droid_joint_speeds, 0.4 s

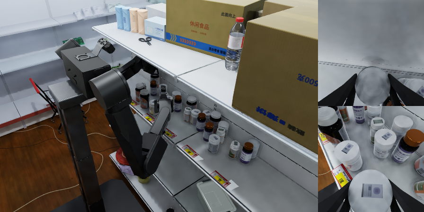R joints -11 15 22 -110 -31 26 65, 379 -32 97, 44 64 -63, 83 -56 1, 53. L joints 27 -19 -9 93 17 16 -73, 554 293 134, 70 7 -72, 11 -99 1, 49. Camera -298 -921 870, 49 67 -56, 81 -59 0

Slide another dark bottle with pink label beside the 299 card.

[-0.02, -0.04, 0.08, 0.13, 0.07, 0.08, -0.11, 0.88, 0.01, -0.01, 0.00, 0.00, 0.03, 0.01, 0.00, 0.93]
